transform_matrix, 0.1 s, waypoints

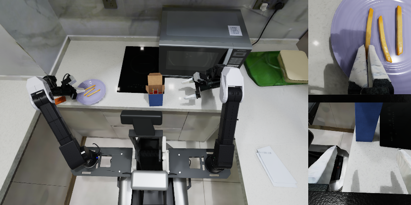R 369 -173 128, -6 94 -35, 100 6 0, 97. L 419 465 22, 49 -59 -64, -77 -63 0, 6. Camera -147 -36 888, 49 3 -87, 4 -100 -2
right matrix: -0.026 0.998 -0.059 0.369 0.346 0.064 0.936 -0.173 0.938 0.004 -0.347 0.128; gripper: 0.097
left matrix: 0.404 -0.774 0.487 0.419 -0.495 -0.633 -0.595 0.465 0.769 -0.001 -0.639 0.022; gripper: 0.006

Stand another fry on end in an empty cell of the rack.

right matrix: -0.024 0.999 -0.047 0.369 0.349 0.052 0.936 -0.173 0.937 0.006 -0.350 0.128; gripper: 0.098
left matrix: 0.399 -0.781 0.481 0.424 -0.503 -0.624 -0.597 0.465 0.767 -0.004 -0.642 0.037; gripper: 0.001
